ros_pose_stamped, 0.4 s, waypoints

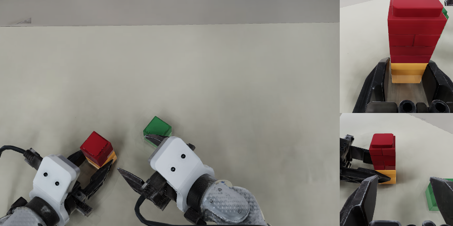R 272 48 62, 50 78 -38, 84 -54 1, 57. L 278 111 22, 80 -52 -31, -54 -84 0, 32. Camera 84 -8 685, 38 2 -92, 6 -100 0
right_pose: {position: {x: 0.2721, y: 0.0478, z: 0.0617}, orientation: {x: -0.728, y: -0.399, z: -0.491, w: 0.263}}
right_gripper: {position: 0.0567}
left_pose: {position: {x: 0.2784, y: 0.1106, z: 0.0218}, orientation: {x: 0.776, y: -0.229, z: 0.563, w: 0.168}}
left_gripper: {position: 0.0315}

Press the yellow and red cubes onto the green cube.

right_pose: {position: {x: 0.2968, y: 0.0165, z: 0.0652}, orientation: {x: -0.729, y: -0.393, z: -0.493, w: 0.264}}
right_gripper: {position: 0.0642}
left_pose: {position: {x: 0.2725, y: 0.1126, z: 0.0065}, orientation: {x: 0.795, y: -0.225, z: 0.538, w: 0.167}}
left_gripper: {position: 0.0153}
